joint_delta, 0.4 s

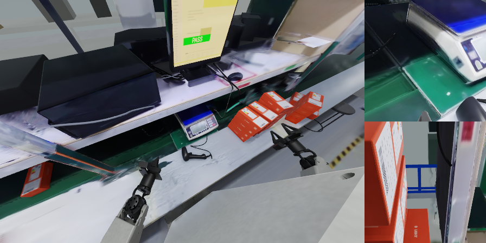R joints 46 -3 -57 110 56 40 -9, 188 -648 260, 98 -18 2, -2 0 100, 88. L joints -19 45 -28 -129 37 12 -5, 391 61 219, 72 -65 -27, -62 -76 17, 0. Torso joints -217. Base. Head -29 54. Camera 181 23 791, 52 -29 -81, -49 -87 0

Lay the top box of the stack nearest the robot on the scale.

R500501505500503495501501 B500500500
